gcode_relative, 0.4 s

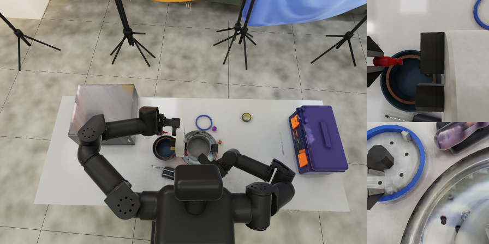R 166 -108 37, -18 18 -97, 68 -69 -25, 18. L 410 184 212, 1 -5 -100, -100 3 -1, 14. Camera -19 35 1404, 38 1 -92, 3 -100 0

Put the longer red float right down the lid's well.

T1 G91 G1 X-0.5 Y0.5 Z12.7 A-1.7 B-1.8 C0.1 S18.1
T2 G91 G1 X0.1 Y0.0 Z0.1 A0.0 B0.0 C0.0 S0.0
